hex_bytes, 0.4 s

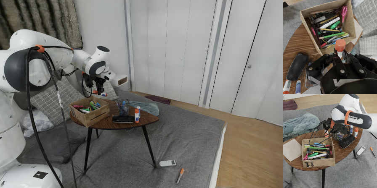R -304 397 913, -28 90 34, -41 -43 80, 21. Camera 597, -1 41 91, 100 1 0

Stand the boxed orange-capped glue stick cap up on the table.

5CD66E6C77828FEA18FF6
